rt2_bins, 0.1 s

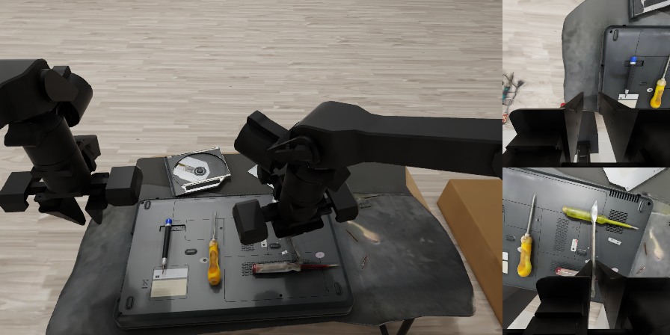R 296 -52 92, 17 3 -98, 13 -99 -1, 3. L 338 265 136, 1 -1 -100, -8 -100 1, 22. Camera -42 64 583, 71 -11 -70, -15 -99 0

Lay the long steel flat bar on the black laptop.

0 126 146 127 127 127 114 255 128 140 131 128 128 129 190
